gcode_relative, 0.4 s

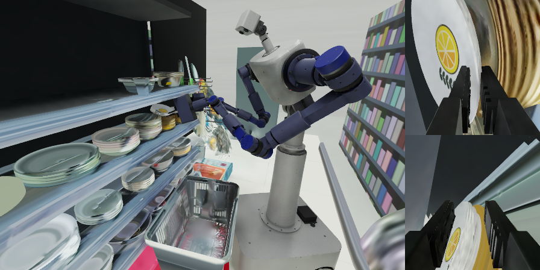R 476 -435 98, 98 18 -6, 4 -52 -85, 22. L 556 -161 98, 81 -46 -35, -31 17 -94, 7. Camera 484 982 377, -9 -93 -34, -99 10 0

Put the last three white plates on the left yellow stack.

T1 G91 G1 X0.0 Y0.0 Z0.0 A0.0 B0.0 C0.0 S21.9
T2 G91 G1 X0.5 Y0.1 Z1.3 A0.1 B-0.1 C0.0 S4.4
